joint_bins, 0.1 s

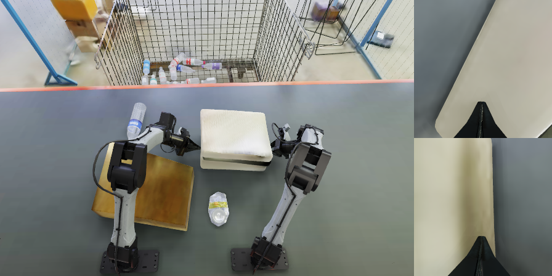R joints -29 138 106 -67 -53 -24, 439 -321 41, 30 74 -60, -2 -62 -78, 0. L joints -13 132 94 -32 55 -52, 446 -10 52, 2 -85 -53, 47 -46 75, 0. Camera -105 -38 930, 57 -1 -82, -2 -100 0

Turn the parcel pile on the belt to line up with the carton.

136 124 121 127 119 140 0 131 135 142 116 139 138 0
